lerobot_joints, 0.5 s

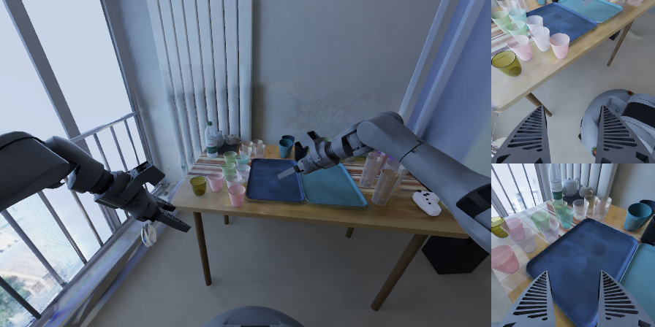R joints -21 -42 -37 -89 47 -64 15, 584 -151 131, 58 40 -71, 57 -82 0, 88. L joints 68 64 -8 -129 -28 72 -54, 334 240 123, 37 -44 -82, -77 -64 0, 99. Base. Camera -118 26 580, 87 1 -50, 0 -100 0
{"right_j1.pos": -20.8, "right_j2.pos": -42.0, "right_j3.pos": -37.2, "right_j4.pos": -89.1, "right_j5.pos": 47.1, "right_j6.pos": -63.8, "right_j7.pos": 15.3, "right_grip.pos": 74, "left_j1.pos": 67.9, "left_j2.pos": 63.5, "left_j3.pos": -7.9, "left_j4.pos": -129.1, "left_j5.pos": -27.7, "left_j6.pos": 72.3, "left_j7.pos": -54.5, "left_grip.pos": 83, "forward.pos": 0.0, "left.pos": 0.0, "turn_left.pos": 0.0}

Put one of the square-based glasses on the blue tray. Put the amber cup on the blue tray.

{"right_j1.pos": -20.8, "right_j2.pos": -42.0, "right_j3.pos": -37.2, "right_j4.pos": -89.1, "right_j5.pos": 47.1, "right_j6.pos": -63.8, "right_j7.pos": 15.3, "right_grip.pos": 74, "left_j1.pos": 67.9, "left_j2.pos": 63.5, "left_j3.pos": -7.9, "left_j4.pos": -129.1, "left_j5.pos": -27.7, "left_j6.pos": 72.2, "left_j7.pos": -54.5, "left_grip.pos": 83, "forward.pos": 24.0, "left.pos": -8.2, "turn_left.pos": 1.1}
